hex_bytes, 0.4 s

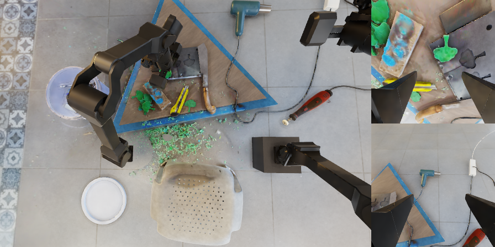R 331 391 288, -3 66 75, 100 1 2, 86. L -105 667 283, 0 100 0, 38 0 92, 76. Camera 797, -5 99 10, 100 5 0

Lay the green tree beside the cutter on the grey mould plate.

8008008008008008000007417BB77C7FE8017F71E2
